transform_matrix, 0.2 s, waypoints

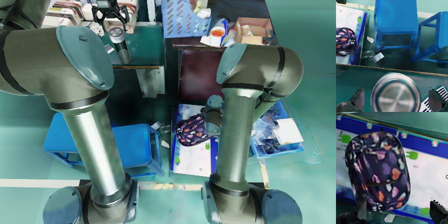R 450 -223 495, -1 0 -100, -99 -17 1, 87. L 719 267 996, -18 3 -98, -9 99 4, 88. Camera 71 7 1531, 40 1 -91, 1 -100 -1
right matrix: 0.165 -0.986 -0.009 0.450 -0.986 -0.165 -0.001 -0.223 0.000 0.009 -1.000 0.495; gripper: 0.087
left matrix: -0.980 -0.094 -0.177 0.719 -0.101 0.995 0.026 0.267 0.174 0.043 -0.984 0.996; gripper: 0.088

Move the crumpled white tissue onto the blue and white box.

right matrix: 0.167 -0.986 -0.010 0.450 -0.986 -0.167 -0.001 -0.223 0.000 0.010 -1.000 0.495
left matrix: -0.980 -0.094 -0.176 0.716 -0.101 0.995 0.026 0.268 0.173 0.044 -0.984 1.029
